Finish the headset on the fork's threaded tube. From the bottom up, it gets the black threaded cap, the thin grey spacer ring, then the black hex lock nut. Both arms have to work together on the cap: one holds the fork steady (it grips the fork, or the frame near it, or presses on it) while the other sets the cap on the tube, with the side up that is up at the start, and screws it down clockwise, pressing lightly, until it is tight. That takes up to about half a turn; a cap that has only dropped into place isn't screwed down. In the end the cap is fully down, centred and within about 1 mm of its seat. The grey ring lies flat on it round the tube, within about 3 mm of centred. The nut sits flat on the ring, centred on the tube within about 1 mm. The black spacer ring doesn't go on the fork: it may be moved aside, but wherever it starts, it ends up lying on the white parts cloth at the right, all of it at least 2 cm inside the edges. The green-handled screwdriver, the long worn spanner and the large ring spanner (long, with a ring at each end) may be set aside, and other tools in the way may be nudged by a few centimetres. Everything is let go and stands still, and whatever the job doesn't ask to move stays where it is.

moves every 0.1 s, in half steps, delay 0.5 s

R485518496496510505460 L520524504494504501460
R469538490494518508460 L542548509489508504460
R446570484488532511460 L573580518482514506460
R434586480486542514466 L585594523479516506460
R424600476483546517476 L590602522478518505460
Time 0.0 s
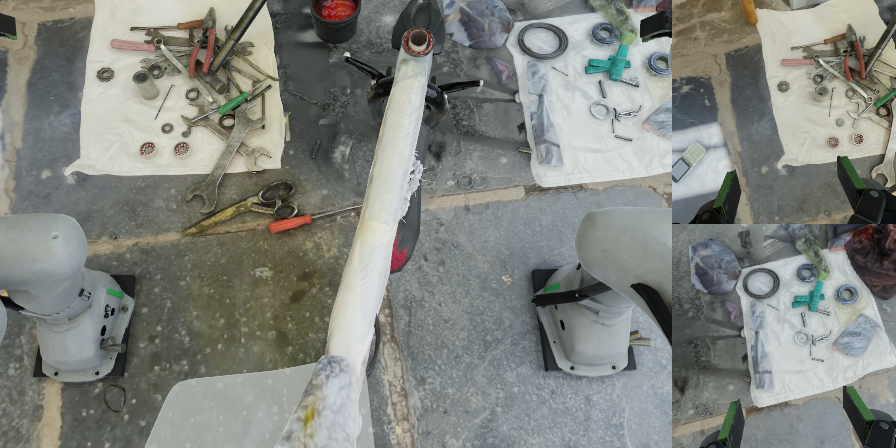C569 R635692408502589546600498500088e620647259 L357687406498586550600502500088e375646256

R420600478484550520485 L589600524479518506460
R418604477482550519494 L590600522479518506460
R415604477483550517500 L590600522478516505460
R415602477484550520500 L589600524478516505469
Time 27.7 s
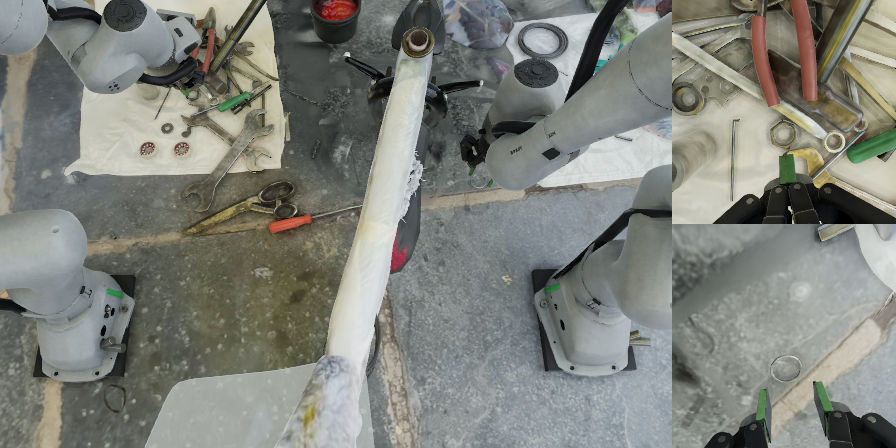C569 R577782386497600495583500445042e612622336 L412777439501598520599501490000e371632360

R497506500500500500460 L500522500
R500502500500500500461 L500516503
R500500500 L500500500
L500500500
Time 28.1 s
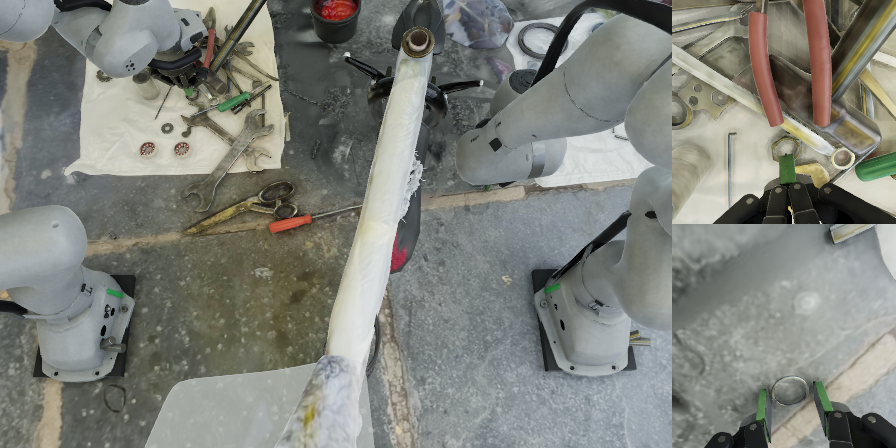C569 R577787387498600496583500445042e599624338 L412782442501600508600500491000e368636366

R500498500
R500498500500500500514 L501506498
hold
hold
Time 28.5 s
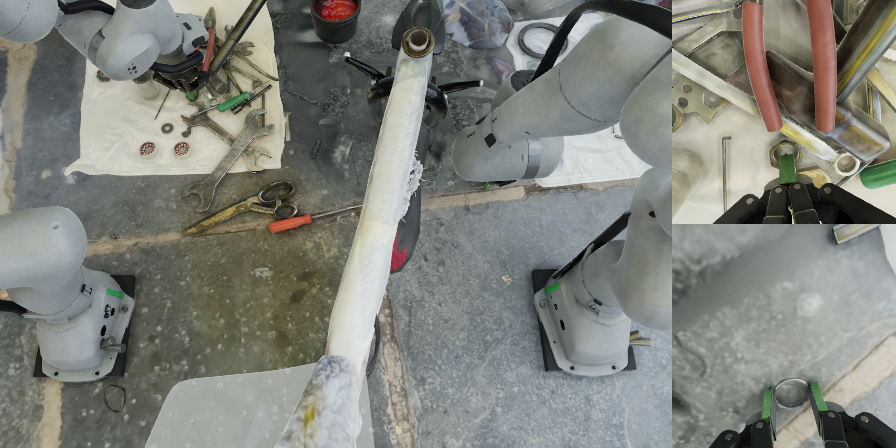C569 R577787387497600496583500445034e598625338 L412785442501600507600500491000e368638368

R498498499500500500494
R498498499500500500486
R500500500500500500488
R502500501
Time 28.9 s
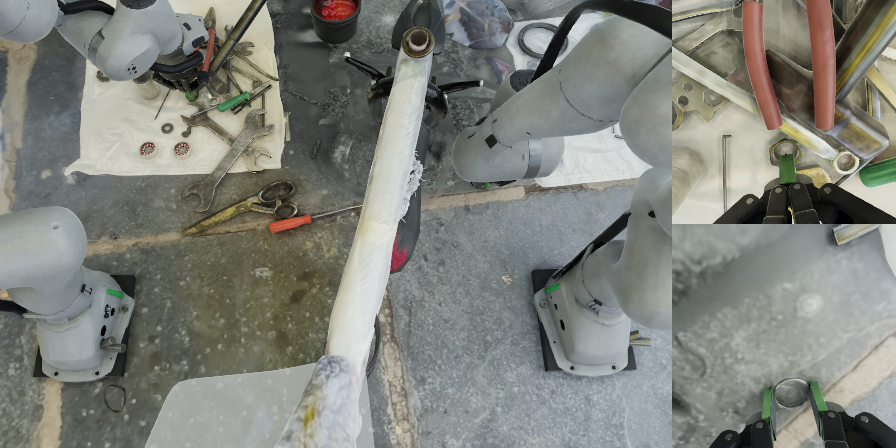C569 R577787387497600496583500445040e598625338 L412785442501600507600500491000e369638368

hold
hold
hold
R505492504500500500466 L499500504
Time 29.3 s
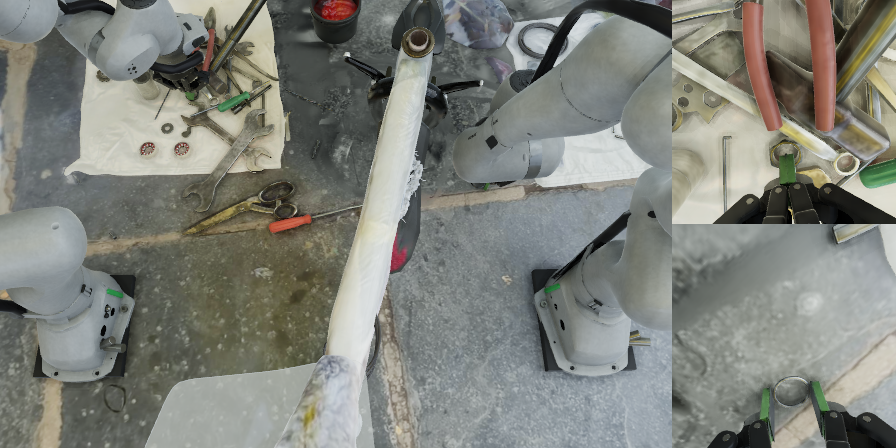C569 R576787387497600496583500445035e599625338 L412785442501600508600500491000e369638368

R506486508500500500466 L498500509
R514478517499500502466 L499500507500500500517
R521476522 L500500500500502500517
R535470539 L500500497500502500532
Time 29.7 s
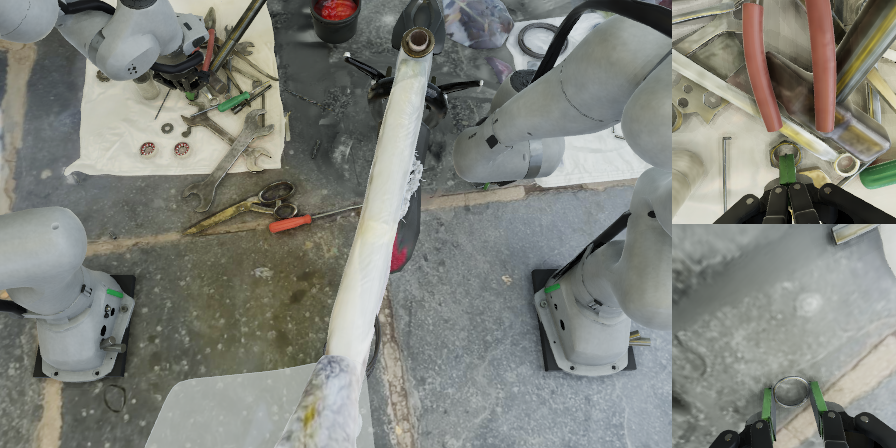C569 R577787387497600496583500445035e600624338 L412785442501600508600500491000e369638368

R539462547 L498502499500500500524
R543452551 L498502499500500500519
R542446547 L500504500500500500511
R539418545 L501506498
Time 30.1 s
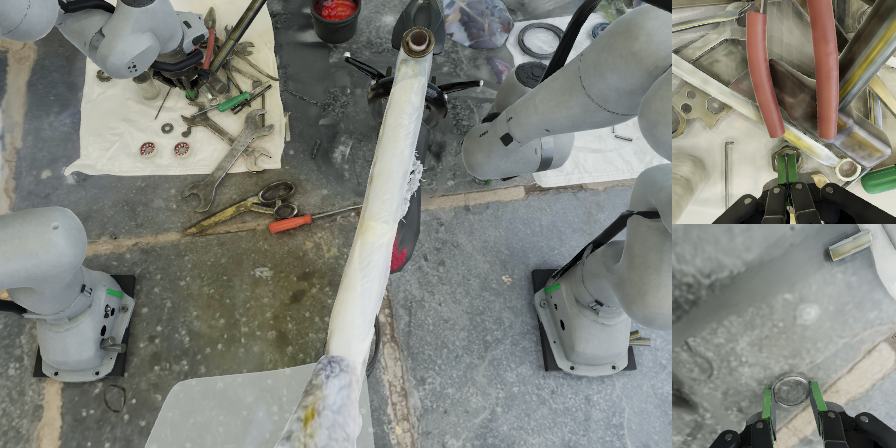C569 R580783391497600496583501445034e607623338 L412785443501600508600500490011e368638369

R539394545 L501510498
R535370536e640518424 L501512498
R531370528e615526429 L501516498
R516370508503500497490 L501514498498500499461
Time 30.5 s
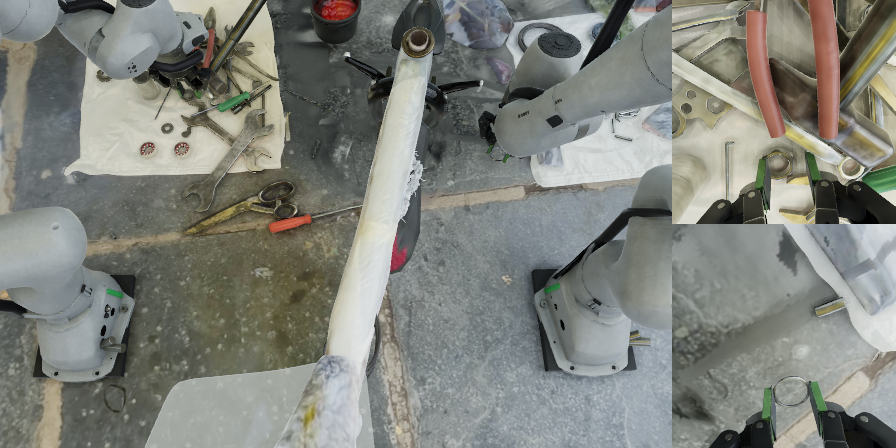C569 R588774401496600496583501445034e624622335 L412785443501600508600500490039e369638369

R507368495505502497490 L501514496498500499461
R494368469508502496490 L502512494498500499463
R490372461507500498490 L505512491497500497473
R487374456505500497490e559544453 L502492488497500497481
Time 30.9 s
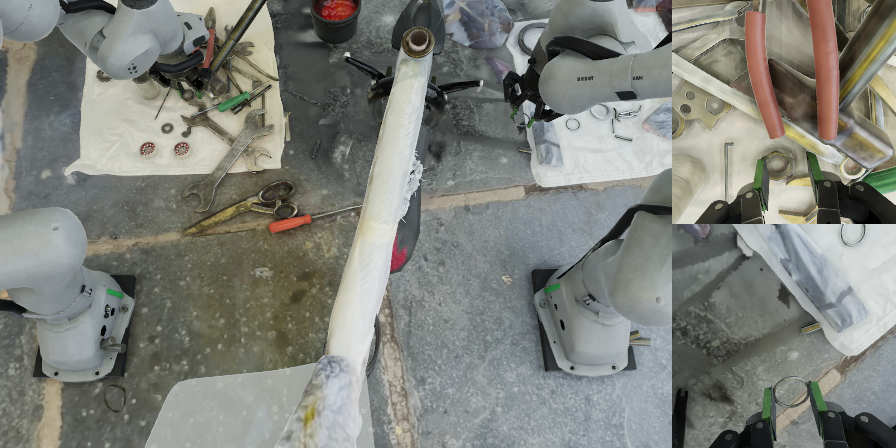C569 R595750409496600496583501445034e647624322 L412785443500600509600501490039e369638369

R484374456505502497490e553542473 L497468497500500500490
R481372454507502498490 L496450489499500502492
R483372455507500498490 L499446486500500500492
R484374453505500497490e526520509 L500450487498502499492
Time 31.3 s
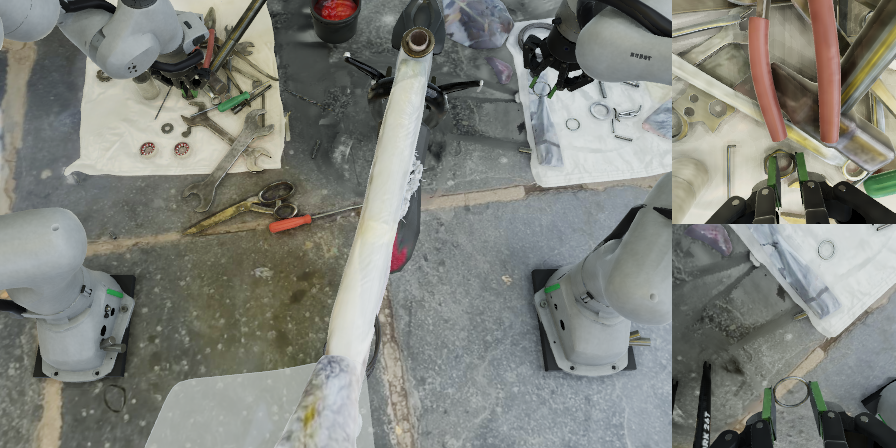C569 R595722405497600501583503445034e662631308 L412787443500600508600500491010e369638368

R484374456505502497490e527514533 L496456489
R473374454506500499490 L499476492
R469376456507500498490 L499492494
R446388456508502496490e477474543 L501504496
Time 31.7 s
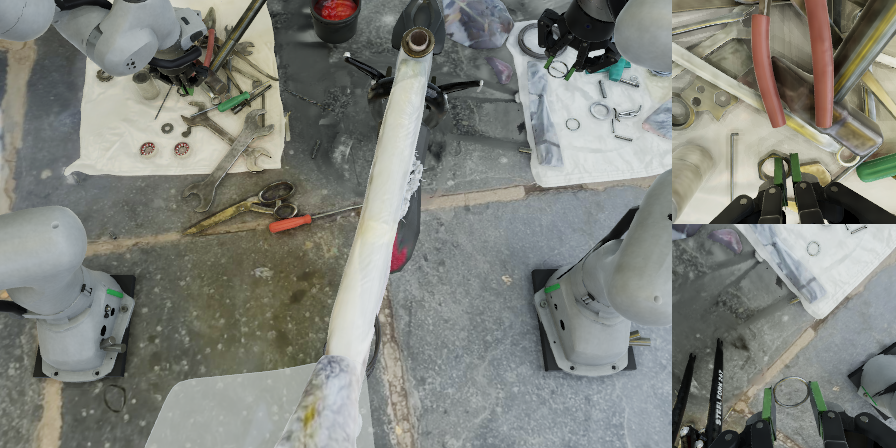C569 R592696396498600507583505445034e671639303 L412778442500600508600500491009e369635364

R427400456505502497490e471466564
R411424460
R407440468
R395464473e433458551
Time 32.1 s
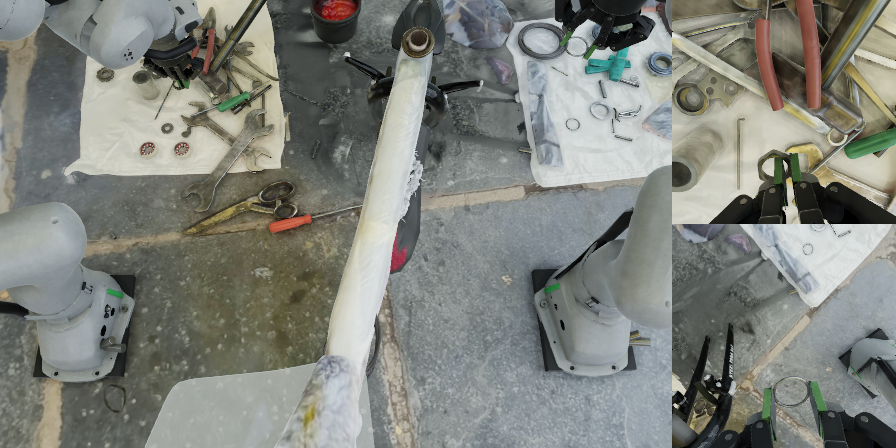C569 R587669387499599512583507445034e673639308 L411773441500600508600500490009e369631359

R388474473e434464565
R385484476
R389488481
R384490480e411472533
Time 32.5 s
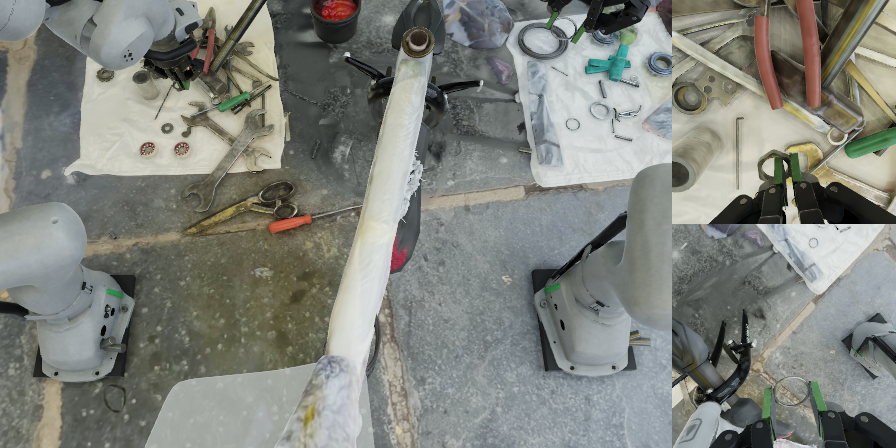C569 R570653379500599515583508445034e665632318 L411773441501600508600500490009e369631359

R384490477e410478540
R407488481
R431490490
R467494493
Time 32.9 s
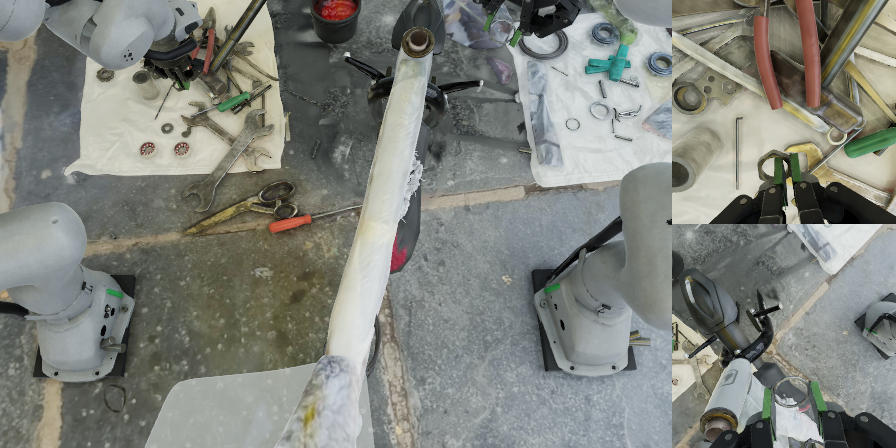C569 R547649374501599515583508445034e649625326 L411773441501600508600500490009e369631359

R488496498e493502515
R504500501e509504518
hold
hold
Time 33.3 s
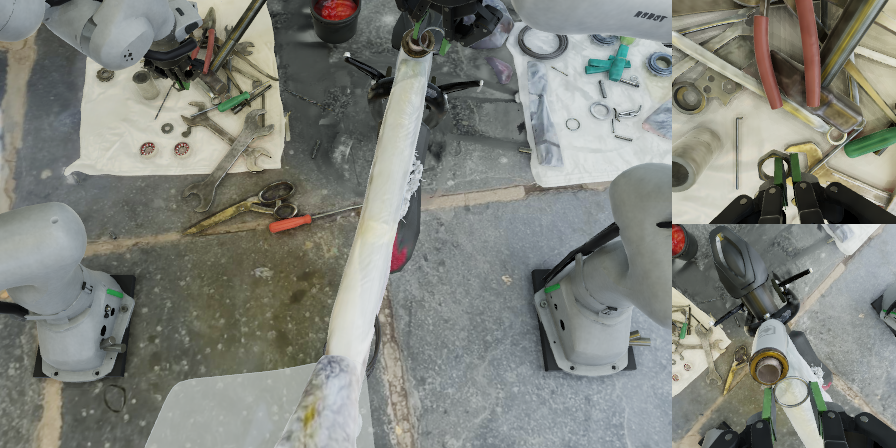C569 R527648370501599515583507445034e635621331 L411773441501600508600500490008e369631359

hold
hold
hold
hold
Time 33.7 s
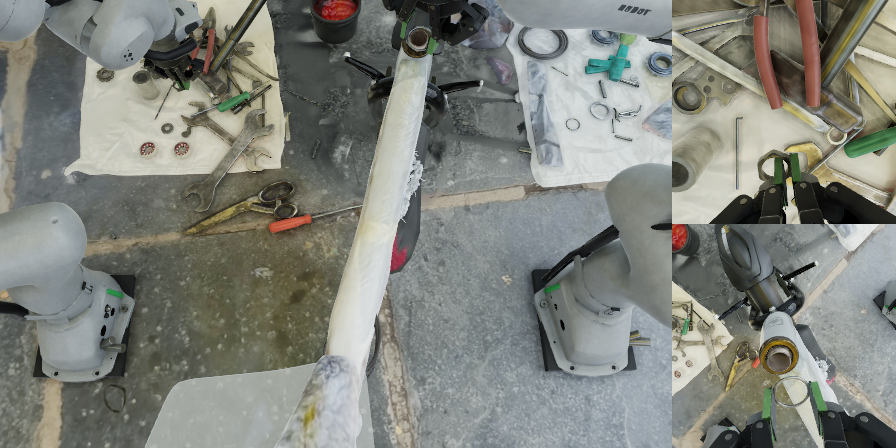C569 R526647370501599514583507445034e632621332 L411773441501600508600500490008e369631359

R501508511 L501520506
R503516521 L504540511
R504522527 L504554517
R505520525e513506529 L504550517
R501510514e510508532 L501530511
R500502503 L501518508
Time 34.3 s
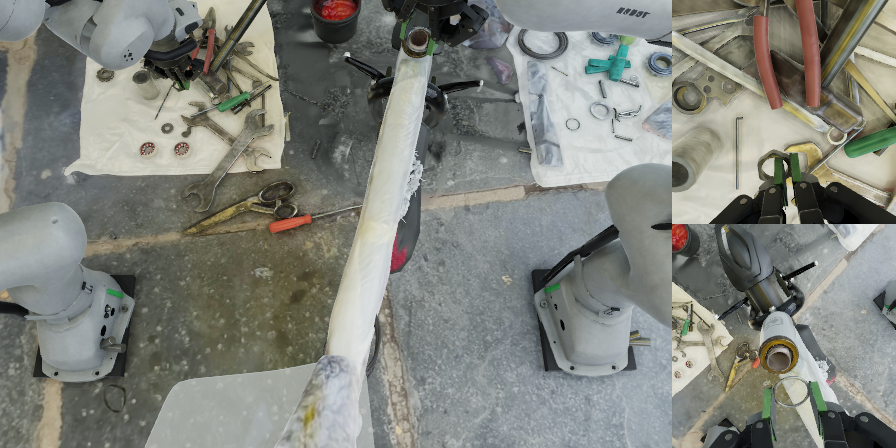C569 R525648371501599514583507444034e632621332 L411774441501600507600500490008e369633361

L499512504
L499514504
L500510503502500501514
L500504503502500501507
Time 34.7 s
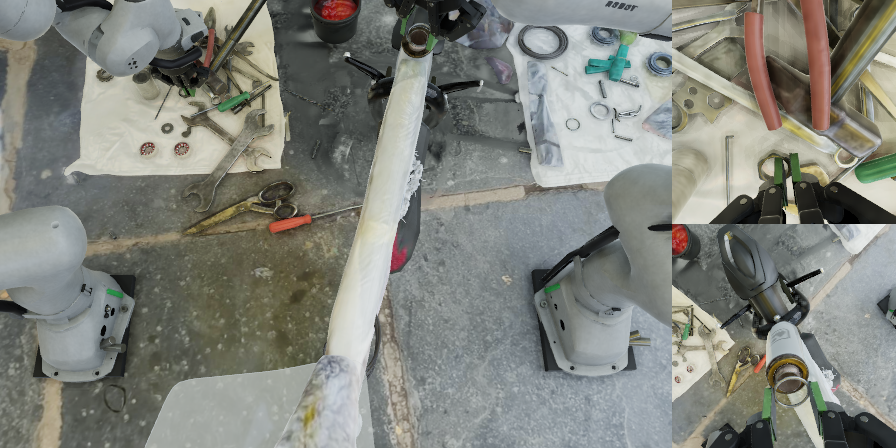C569 R526651376501599514583508445034e633621334 L412784443501600507600499490008e369637367

Re503504513 L500500503502500501507
Re503504513
L499492502
L499486502
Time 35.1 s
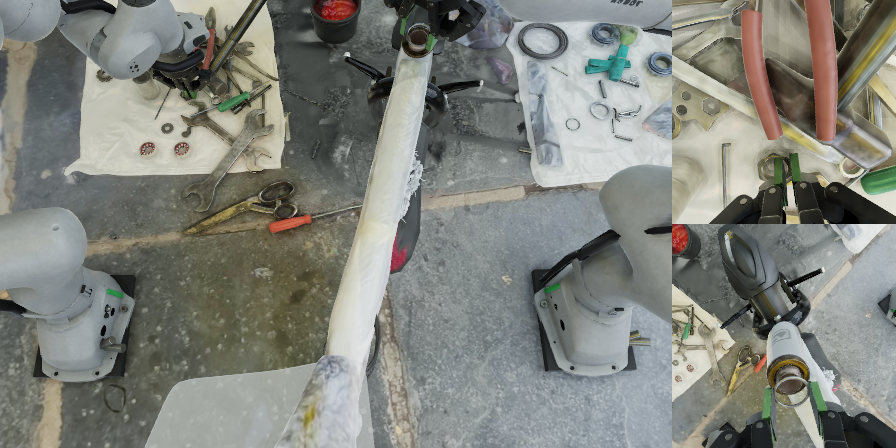C569 R526651375501599514583508445034e634622337 L412786443501600507600500490009e369639369

L497476500
L500470497
L491470492507500498527
L486476489514500499527
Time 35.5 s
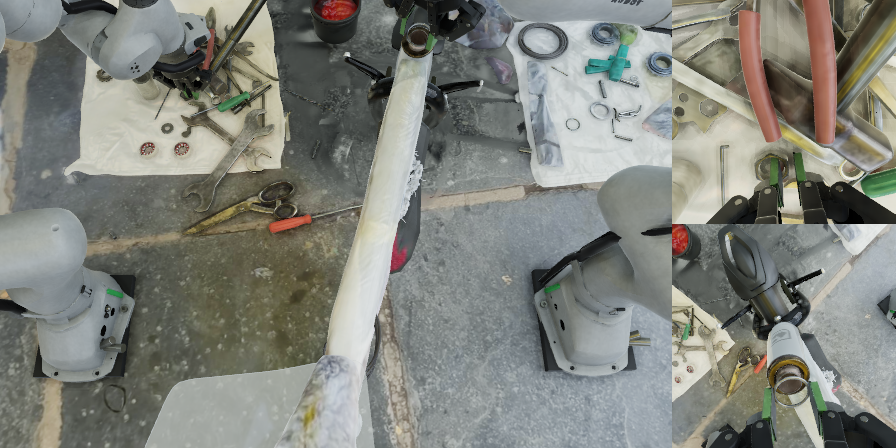C569 R526651375501599515583507444034e634622338 L412786443501600507599500490015e369638369

Re503504515 L482482480517498498524
Re503504515 L484482485517498498516
L492486494510500500507
L497496497
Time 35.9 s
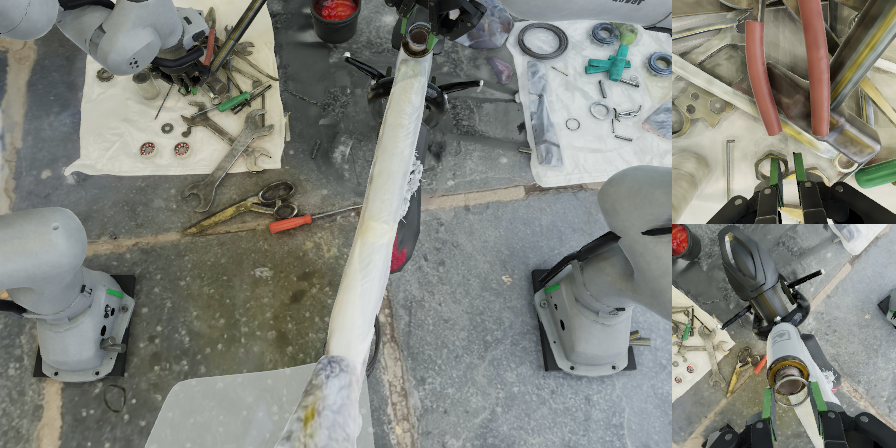C569 R526651375501599515583507445034e634622338 L412781444501600509600500490018e370636366

hold
hold
hold
hold
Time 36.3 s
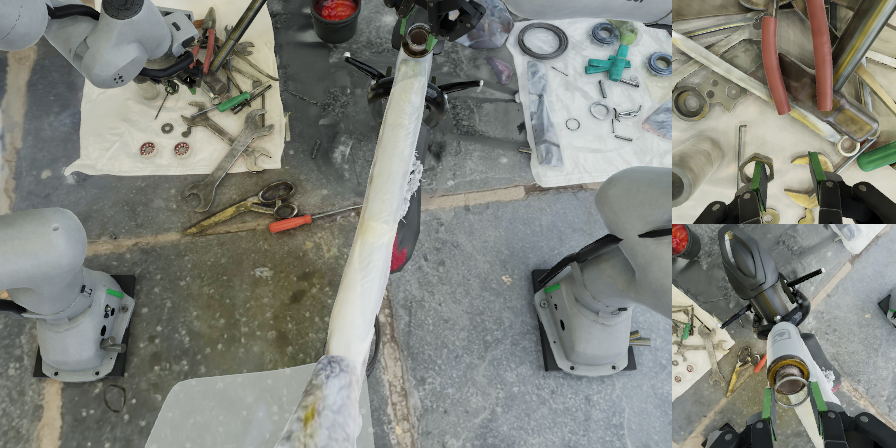C569 R526651375501599514583508444034e634623339 L409777441502598520600500491042e371632360

hold
hold
hold
hold
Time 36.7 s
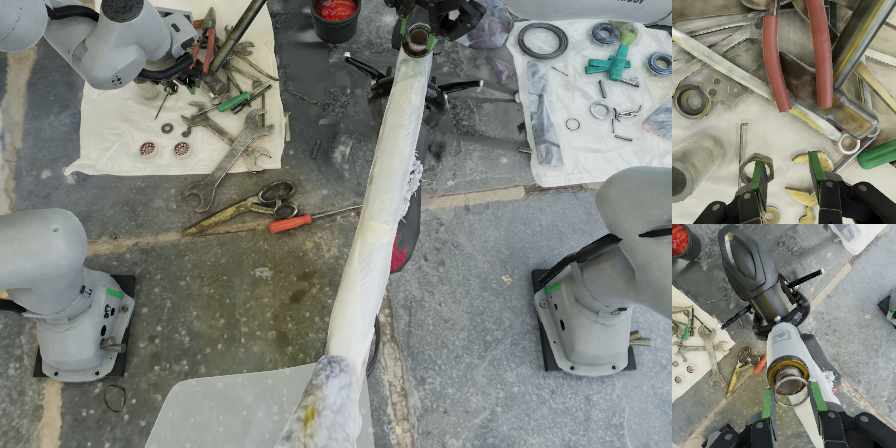C569 R526651375501599515583507445034e634623339 L409777441502598519600500491042e371632360

R500506503 L496482492494510501500
R502512504 L492466481489518501500
R501518506 L473446467482526500500
R500510503 L476460470487522500500
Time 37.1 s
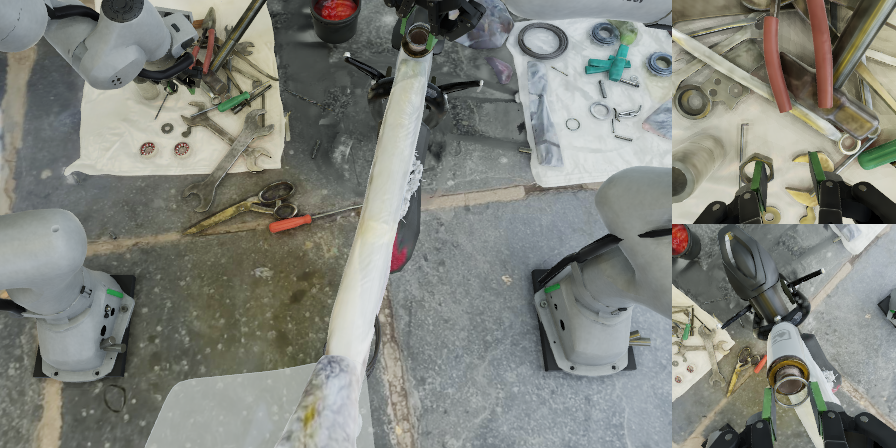C569 R526651375501599514583507445034e634623340 L409777441502598519600500491042e370631358

R500510503 L470458465484526497500
R499506502 L485476475488520498500
R499510504 L449476471485520493500
R499506504 L451490475488520493500
R502510504 L420490465483526486500
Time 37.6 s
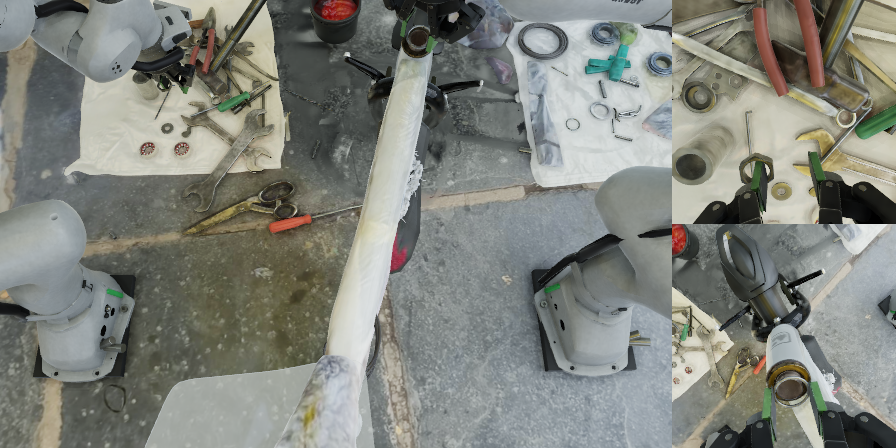C569 R526653376501599514583507445034e635623340 L405769437503599510597500475042e369628352

R500508503 L448488475489522491500
R500506503502500501514 L424486469485528487500
R499502502502500501509 L400490462479542485500
R500498500503500500509 L389496468493540474500
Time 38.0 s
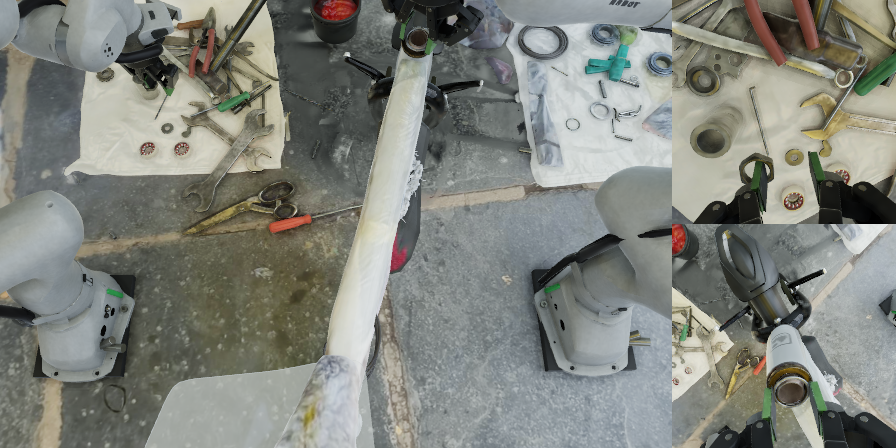C569 R526655376501599514583507445034e635623340 L397766432507600500592493461042e369625345

L438500490508522478500
R500494500e498502509 L467508486517520476500
R502496501e498502509 L479500488511518486500
R501478496 L447502492517520476500
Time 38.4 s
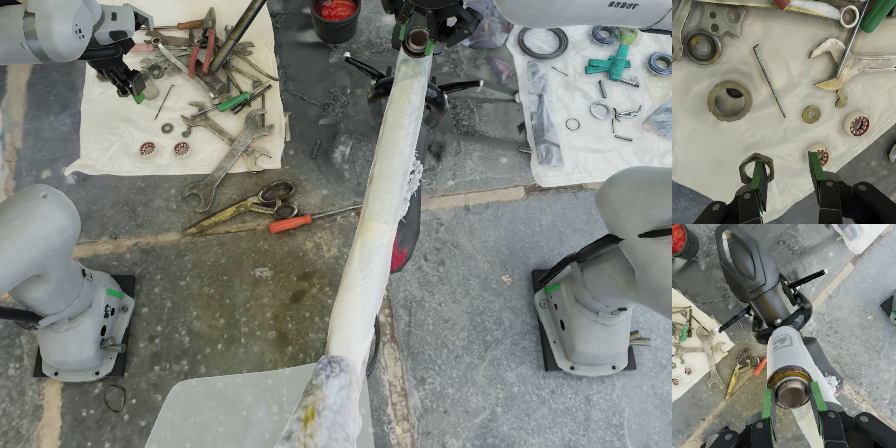C569 R526655376501599514583507445040e636623341 L380764424514598485578480441042e367624342

R501480496 L465506495515518481500
R501468493 L453512495521520471500
R500484497 L467508496516518480500
R534478487 L449512497523522469500
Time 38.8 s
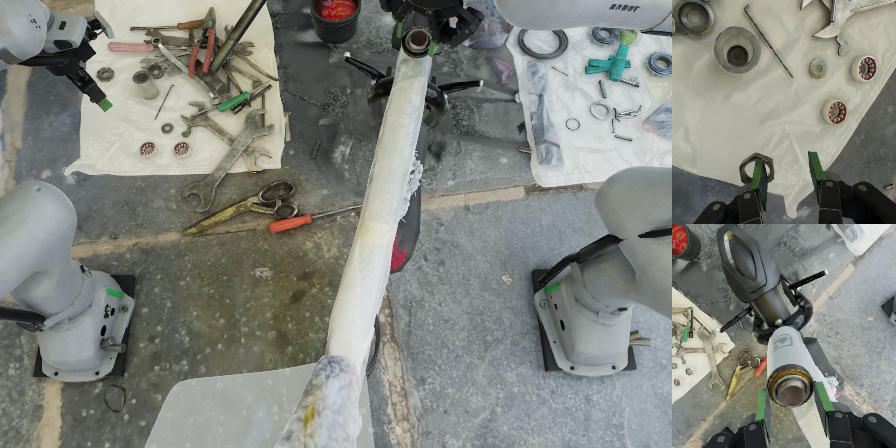C569 R526655376501599515583508445043e636623341 L368764423527596490564474428042e362624341

R567480475 L434514498532536461500
R603476466 L414520497538538451500
R614484465 L407522496537538452500
R612490465e584544533 L431516503530534460500
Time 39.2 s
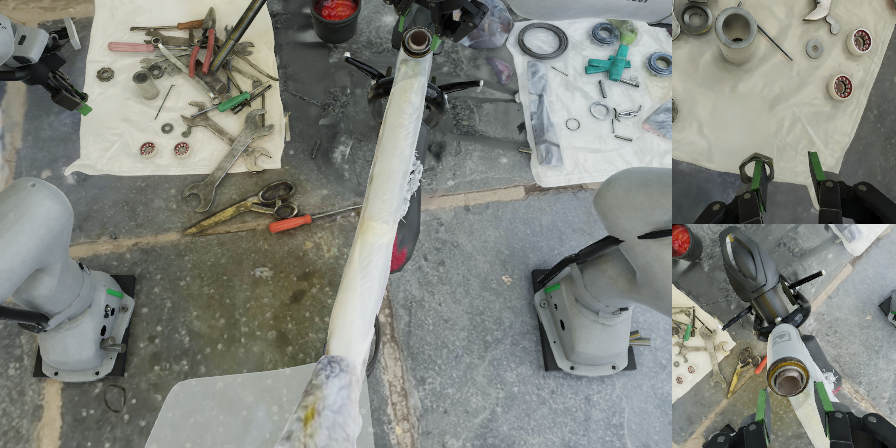C569 R526650375501599515583508445043e637624342 L358766421541591497549475416042e355625341

R606488465e573546534 L442510504525530466500
R580490475 L462528502518520478500
R559492481 L476548501509510489500
R523498491 L499544502504504498500
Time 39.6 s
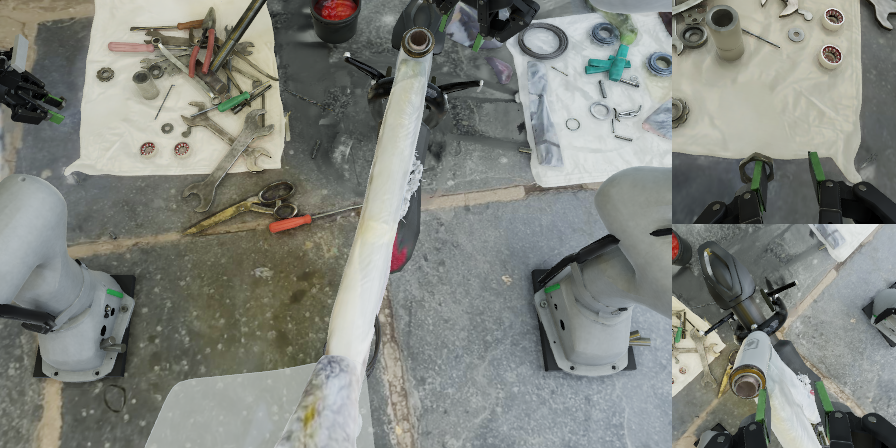C569 R545645369501599514583507445043e647628345 L342771420566575503518488402042e335634344

R507502495e499508517 L502528504
Re493508528 L500516503
L500518500
L500514503e485516496
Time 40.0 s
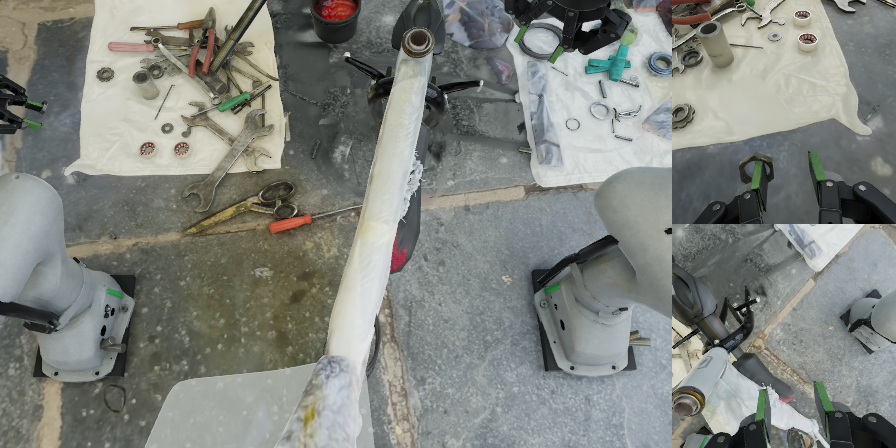C569 R563643364500599515583508445043e659635350 L333777420579562501502499400042e318646345

L500502503e489508494
L500494503
L500494500
L504496501
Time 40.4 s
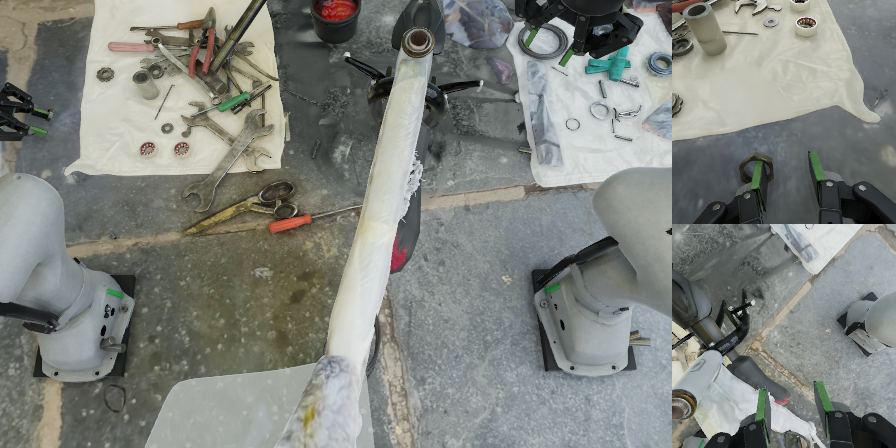C569 R563643363501599515583508445043e660636351 L333783420578562501502499400042e315650347

L502496501
L502496501
hold
hold
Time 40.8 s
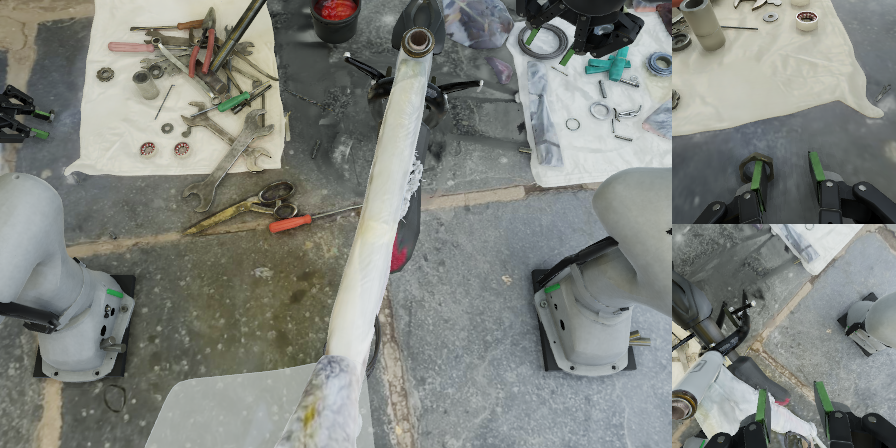C569 R563643363501599516583508445043e660636351 L333784420578562501502500400042e313652347

hold
hold
hold
hold
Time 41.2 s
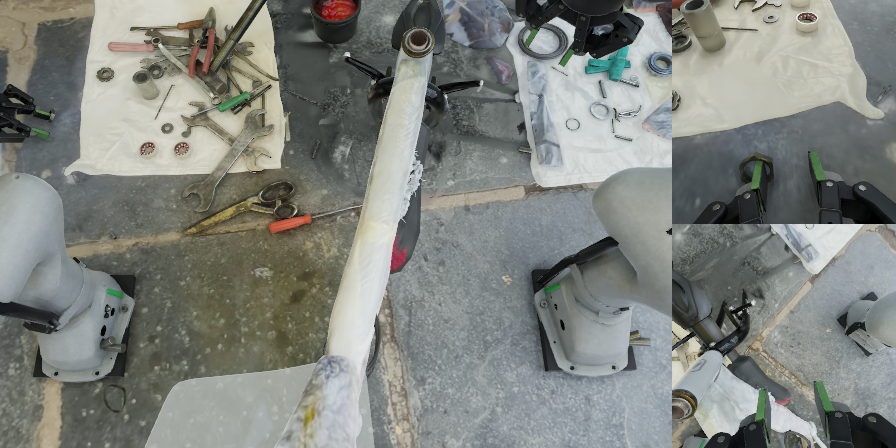C569 R563643363501599515583508445043e660637352 L333783420578562501501500400042e313652347

L500506503
L501512506
L499518507
L500520510
L497518510
L498518509
L498520509e486522504
L498522509e485524503
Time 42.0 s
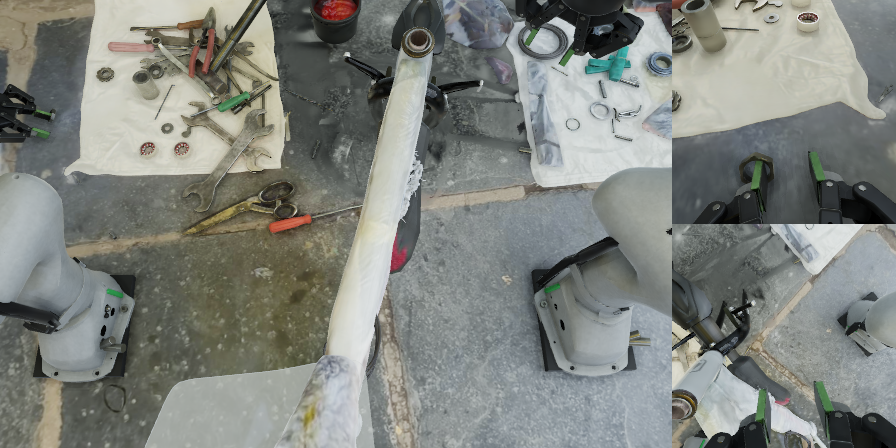C569 R563643363501599515583508445043e660637352 L333784421578562502502500400042e313653347

L497522510
L495526512e490522510
L497528516
L497534513
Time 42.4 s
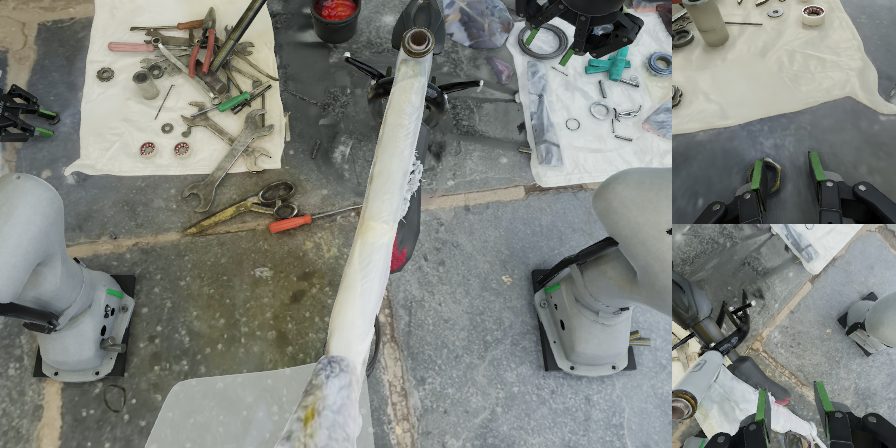C569 R563643363501599515583508445043e660637352 L333786422579562501501500400042e311655348

L497534510
L497536513e490524512
L498538512
L496540507e491520511
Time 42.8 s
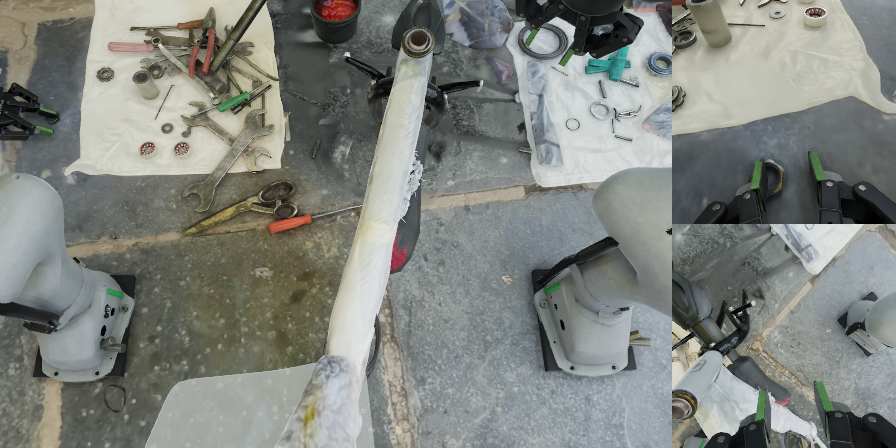C569 R563643363501599515583508445043e660637352 L333786424580561501501500400042e310657348

L499540507
L500500500500500500500
L500500500500500500500
L498500496
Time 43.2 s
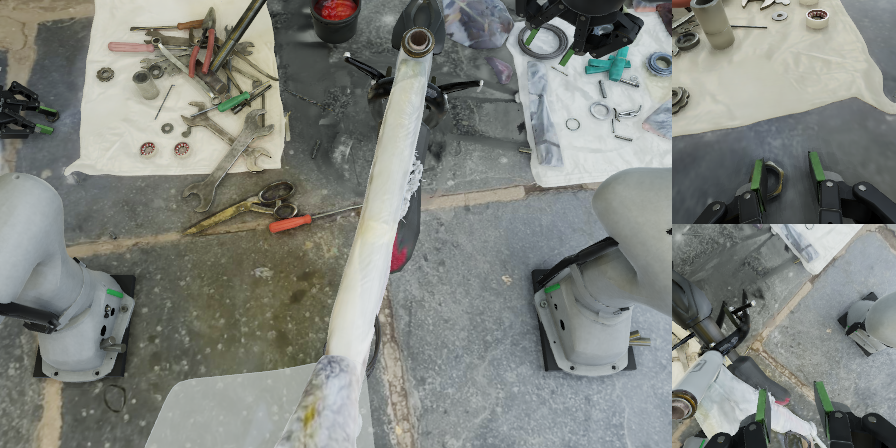C569 R563643363501599515583508445043e660637352 L333786424580561501502500400042e310657348

hold
hold
hold
hold
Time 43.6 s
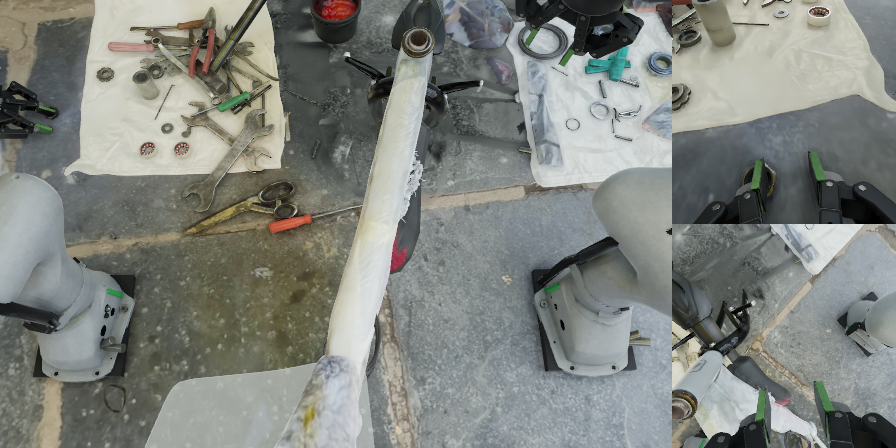C569 R563643363501599515583508445043e660637352 L332786424579561502502500400042e310657348

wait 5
L500490500
L500482500
L499470502500502503500
L496464502502504507500
L495474506502510520500
L494486508503518531500
L494494513504522539500
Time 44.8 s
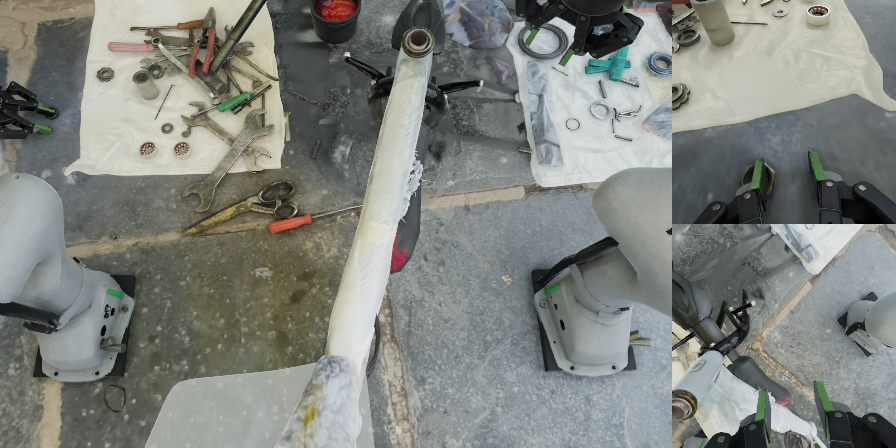C569 R563643363501599515583508445043e660637352 L332785424579561502502500400042e311655348

L492494516505522541500
L484494513507522542500
L484494513507524542500
L488496511505522541500
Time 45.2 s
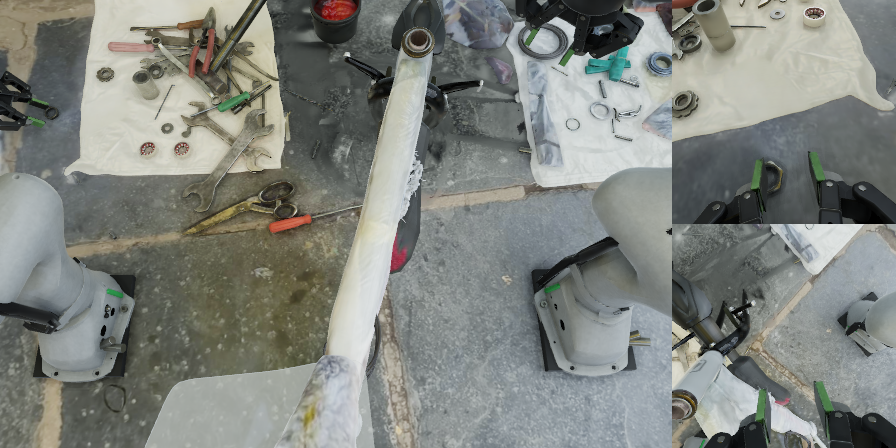C569 R563643363501599515583508445043e660637352 L331780426570571498494503400042e317649348

L488496511505520538500
L488498505503514528500
L487498503502510520500
L492500501501506508500
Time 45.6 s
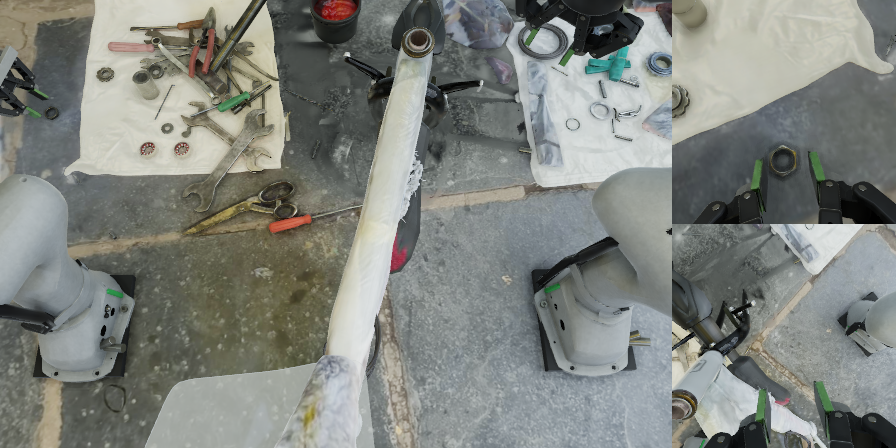C569 R563643363501599515583508445043e660637352 L328778431545589492475504403042e327641351

L497500497
L498500496
L498498496
L498498496
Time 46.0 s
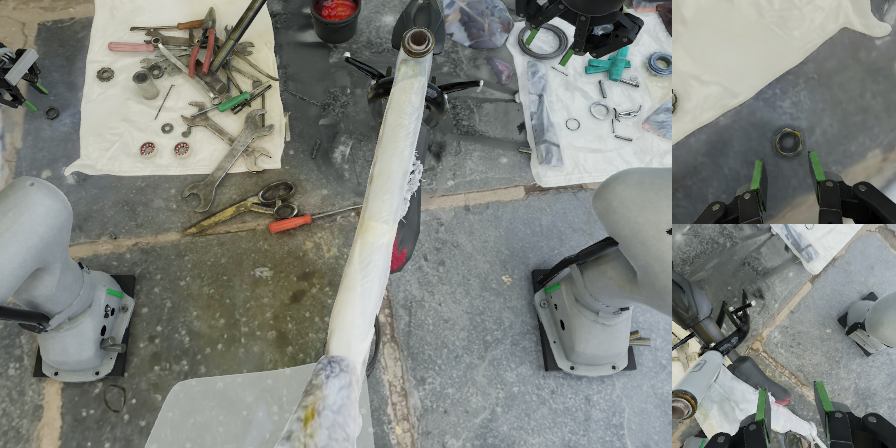C569 R563643363501599515583508445043e660637352 L327777433525596491464500407042e335637352

L498498496
hold
hold
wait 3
L509518495500494503500
